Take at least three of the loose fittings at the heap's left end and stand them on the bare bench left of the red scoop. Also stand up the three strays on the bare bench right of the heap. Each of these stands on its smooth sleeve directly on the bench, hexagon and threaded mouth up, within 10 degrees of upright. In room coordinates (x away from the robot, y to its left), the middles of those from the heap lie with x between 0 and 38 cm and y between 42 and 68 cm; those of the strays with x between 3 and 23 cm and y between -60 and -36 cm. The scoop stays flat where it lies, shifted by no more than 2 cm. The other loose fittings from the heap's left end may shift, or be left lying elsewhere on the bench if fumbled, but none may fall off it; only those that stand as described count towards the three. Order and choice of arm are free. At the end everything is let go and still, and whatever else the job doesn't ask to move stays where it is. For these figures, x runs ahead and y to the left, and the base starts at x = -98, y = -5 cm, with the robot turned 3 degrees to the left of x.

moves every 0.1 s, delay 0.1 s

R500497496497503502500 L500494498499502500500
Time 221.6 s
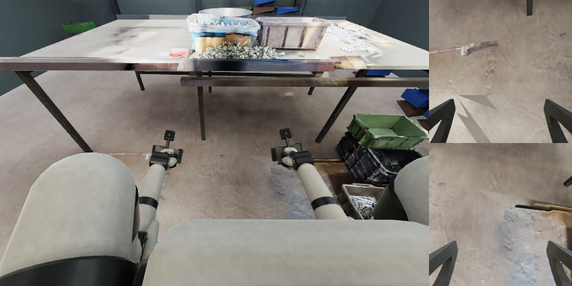C546 R583654387513563576597477502089e573604268 L441657385488566574598522497089e451604268

R503497489493506504500 L499490495498504501500
R502492486490509508500 L499483494497507501500
R504490483489511509500 L500481491496509501500
R503488483489511509500 L500480489495510502500
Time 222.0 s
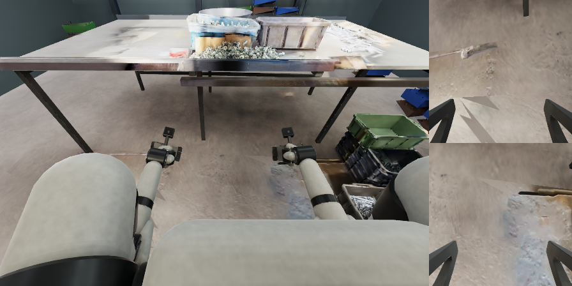C546 R583652382514573567599485496089e571604269 L441651385491567573597523490089e447603267

R502487483489510510500e481502509 L500480489495510502500
R502486484490509509500e481501509 L500480489496510501500
R501485486492507509500 L500479489496510501500
R501485486494505507500 L499479489496510502500
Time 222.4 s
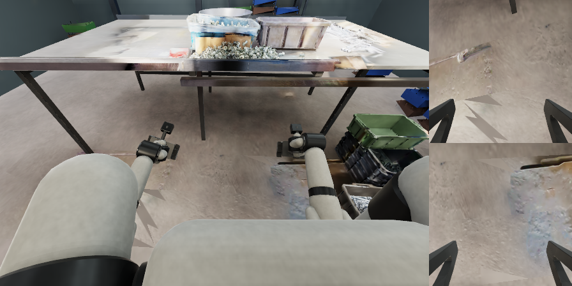C546 R584646376512583554599496484089e566604272 L442642381499571571594525476089e438599264

R503484486495505505500 L498479488495510502500
R502484487497503502500 L499478488496510502500
R502483489 L498477489496510502500
R505481489500502500500 L496476490497510502500
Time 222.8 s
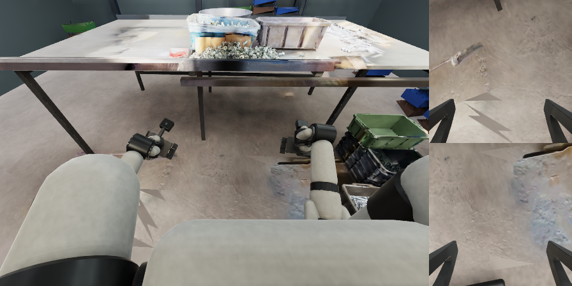C546 R585638372509586550598501480089e564604274 L443634376508575566589525461089e429593262

R507481488 L496476489496511502500
R506480488 L497476488496511503500
R505479489499502499500 L497476488496511503500
R509476489499502498500 L498476488497511503500
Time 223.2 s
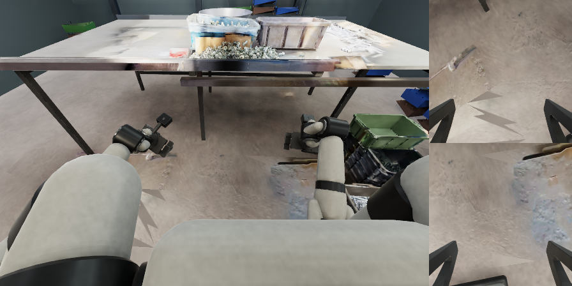C546 R585630369509586551598503479089e565603273 L443625372515578561581525447089e420584260

R510474490 L497476488497512503500
R507470490499501499500 L500473487497512503500
R507469490501501499500 L499472486497512503500
R505479491498501500500 L499480492498507501500
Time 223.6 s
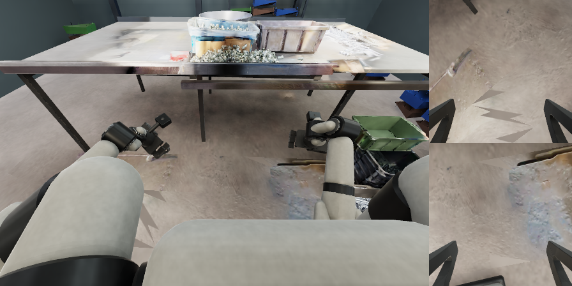C546 R590622368511584553598501478089e571601272 L445620367520581555571527435089e417575257

R505479491497501500500 L498481491497507501500
R505474491 L500478488497510502500
R507468490499501499500 L499475484496513504500
R507465490 L498471486497513504500e488445496
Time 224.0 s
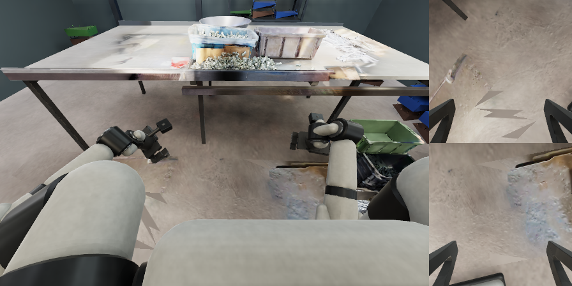C546 R590623365512584554597501477089e569602270 L445623363527583549560526425089e412571256

R507466490 L498470487498513504500
R508468490500501500500 L499470485497513504500
R506478492497502500500 L499481489497507502500
R504478492497501500500 L500481489497508502500
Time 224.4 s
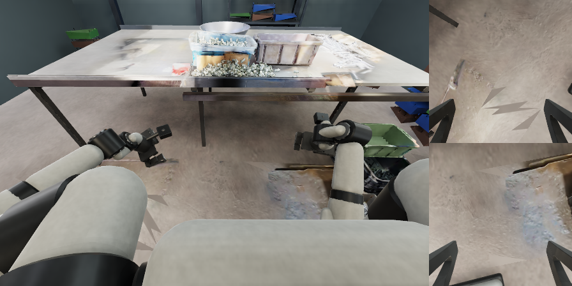C546 R597618364513582556597502476089e575601268 L449622359530585543545527415089e413561255

R506474491 L501478487497511502500
R507470490 L500473484497514504500
R509469489499501499500 L497471485497514505500
R508470489 L498472484497514505500
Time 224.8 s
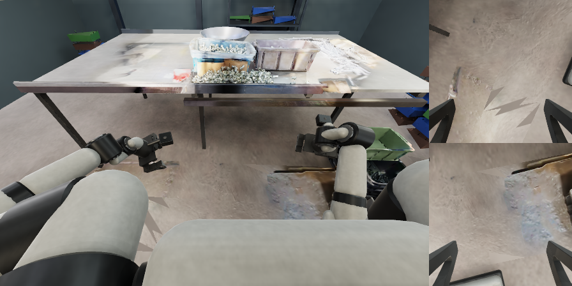C546 R594621359513582555597502475089e571603264 L447627352534587535530525408089e407559252

R508472488 L500473483497514504500
R509473488 L501473482496515504500
R509474487499500499500 L502472481496516504500e496445506
R508476487 L500471483497516505500e497444507
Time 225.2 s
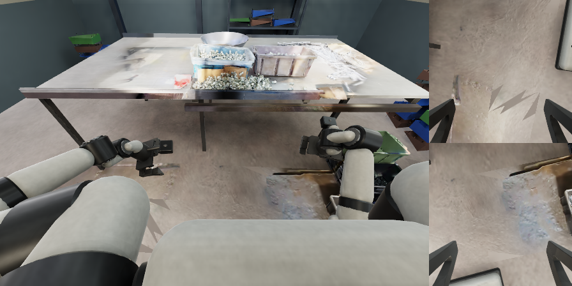C547 R598623353514582555597501474089e574605258 L449630343536590524508523403089e406554251

R508479487 L500471483497515506500
R508480487499499500500 L501473481496515506500
R510482486498498499500 L502475480496517506500
R511485482497495500500 L504474481497517505500
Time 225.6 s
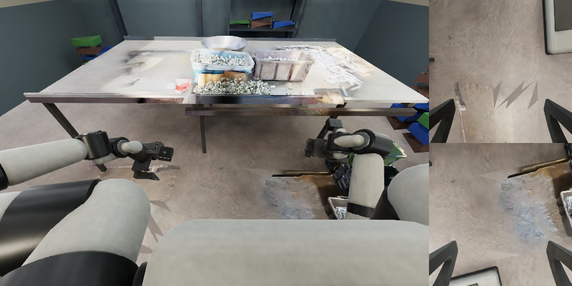C545 R599619355513582556597501476089e576602260 L448625341534593514486519403089e404536259

R511483482498493500500 L504474480497517506500
R513484481497492499500 L503473482498518507500
R513489479496491498500 L503473484498518506500
R516489478496489497500 L503476482498518507500
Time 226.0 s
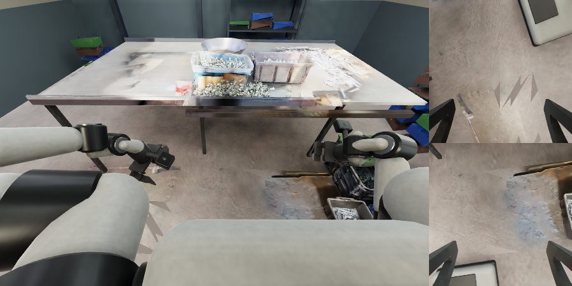C546 R607615348505583556599503486089e591597252 L456619331530595502462514409089e411522262

R514490478496487498500 L503476481498518507500
R513491478496486499500 L504476480498519507500
R511492480496487499500 L502478481499518507500
R507497486497491498500 L500485488499511505500
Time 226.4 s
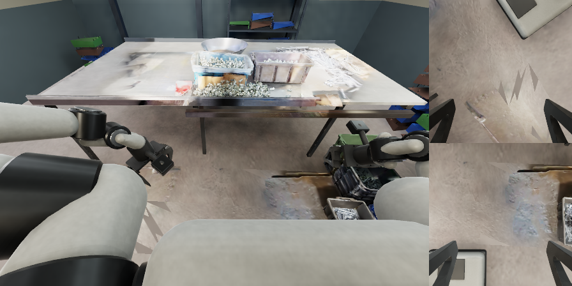C546 R613610340498585553600502502089e606587242 L458611324522597493439509422089e415510263

R505499488497492499500 L500488490499509505500
R504498487497492500500 L501488490500510505500
R507496488497492499500e519467483 L502487489500510504500
R504499490498493500500e516470485 L500488493500508504500
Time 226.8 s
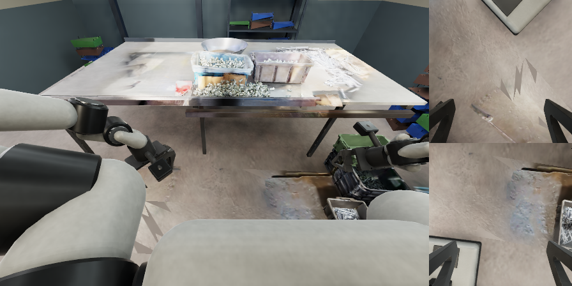C546 R615608336493586551599500513089e614578236 L460606319516598490427505431089e418503262

R503504491497496500500 L499493495500505503500
R501504492497497500500 L500494495500505502500
R501501494498496500500 L499493496500505502500
R504498495499496499500 L500493494500505502500e500495496
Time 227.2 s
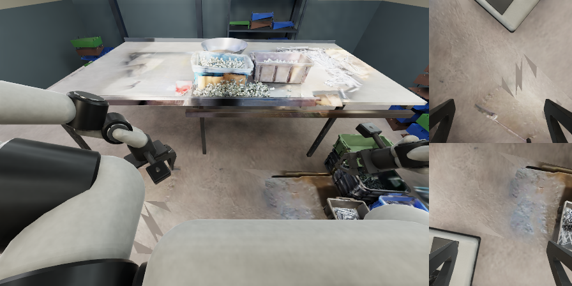C546 R616607333489587549598501520089e617571232 L460604317512599490422503437089e419500261

R506500494499497499500 L500493494500505503500e500496496
R505501494499497500500 L500493495500505503500
R504501496 L500495498500503501500
R502501498 L499497499
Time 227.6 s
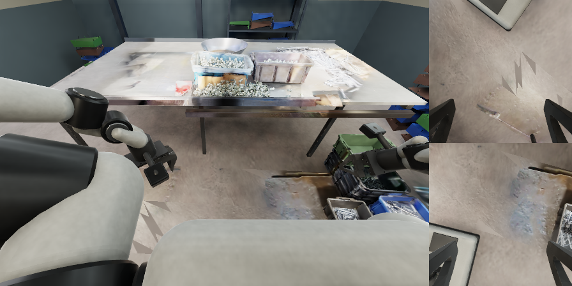C546 R617607331487587548597501524089e618568230 L460602315509599489418501442089e420499260

R502501499 L498498500
R502500500 L498498500
R502500500 L498498500
L498498501
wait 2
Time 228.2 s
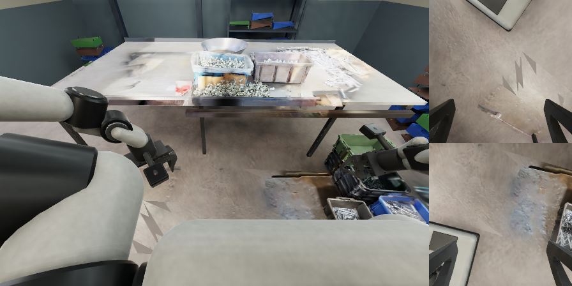C546 R617607331487587548597501524089e618568229 L461601315509599489418501443089e420498260

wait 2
B505500500
B510500500
B515500499
B518500499
B519500499
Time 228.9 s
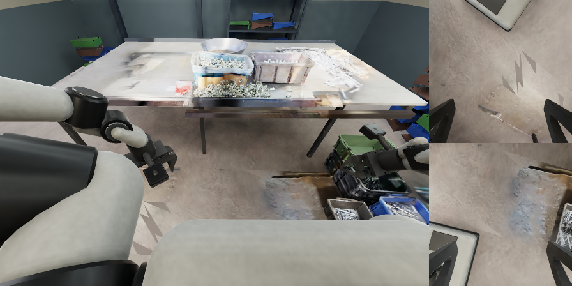C546 R617607331487587548597501524089e618568230 L460601315509599489418501443089e420498261

B519500499
B519500499
B519500499
B519500499
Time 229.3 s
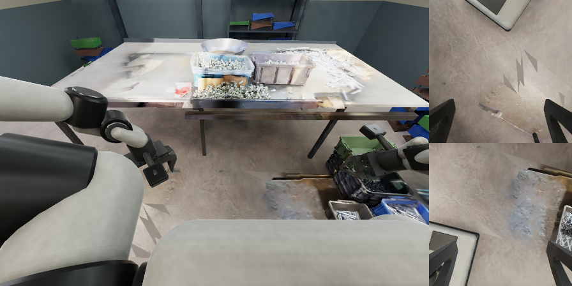C546 R619613335487587548597501524089e620574233 L462607318509599489418501443089e422504264

B520500498
B520500498
B520499498
B519499499
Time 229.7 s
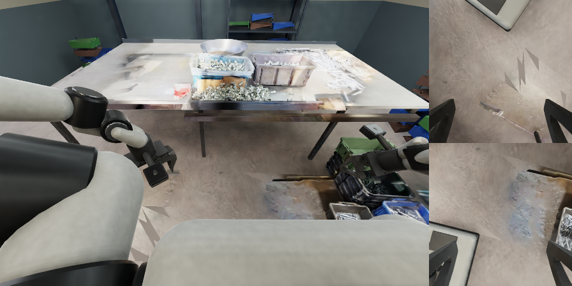C545 R615611336487587547597501525089e617572234 L458605318509599489418501442089e418502263

B519499499
B519499499
B519499498
B520499498
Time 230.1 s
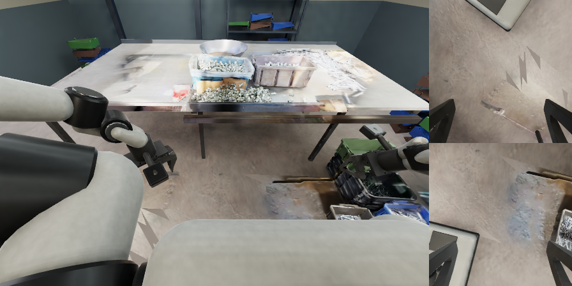C545 R617610333487587548597501524089e618571232 L460604316509599489418501443089e419501262

B519499498
B519499499
B519499499
B519499499
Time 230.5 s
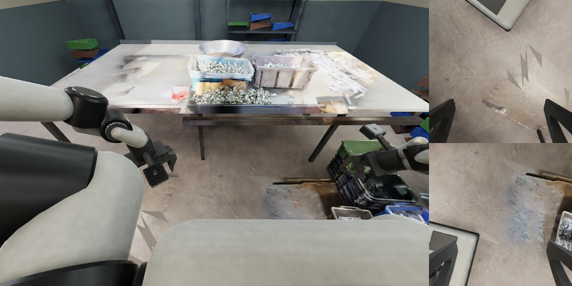C546 R613611330488587548597501524089e613572229 L456605315509599489418501443089e415502261

B520499498
B520499498
B520499499
B519499499
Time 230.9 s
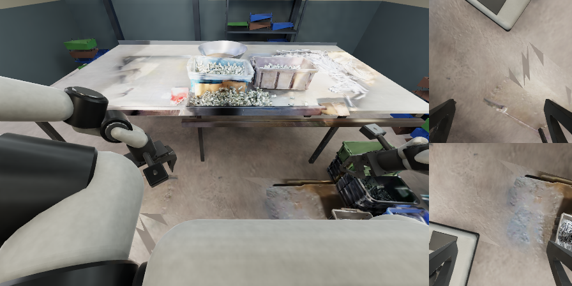C546 R613610331488587548597501523089e613571229 L456605316509599489417501444089e415501262

B519499499
B519499498
B519499498
B519500498
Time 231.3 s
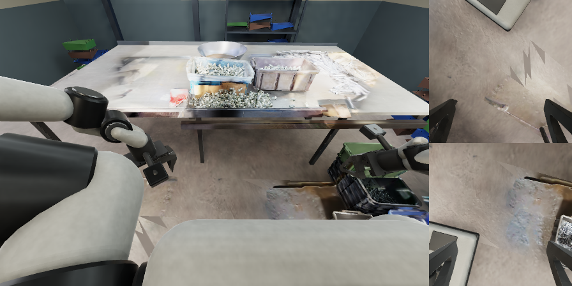C546 R614611331488587548597501523089e614572230 L457606316509599489418501443089e416503262

B520500499
B520499499
B520499499
B519499498
